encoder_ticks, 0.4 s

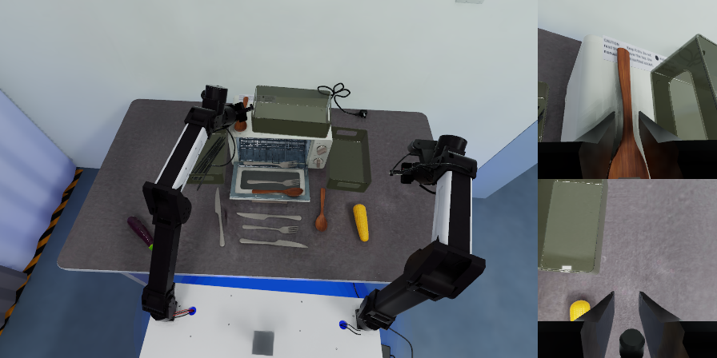R joints -20 96 93 -59 -10 -18, 390 -421 208, 49 0 -87, -2 -100 0, 24. L joints -14 135 139 -43 11 -28, 607 116 218, 69 -38 -62, -5 -87 48, 24. Camera -90 8 939, 52 0 -85, 4 -100 2
1815,3139,3102,1381,1939,1843,24,1887,3589,3633,1563,2176,1728,24

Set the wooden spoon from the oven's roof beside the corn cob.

1815,3139,3102,1381,1939,1843,24,1886,3594,3641,1550,2170,1726,20
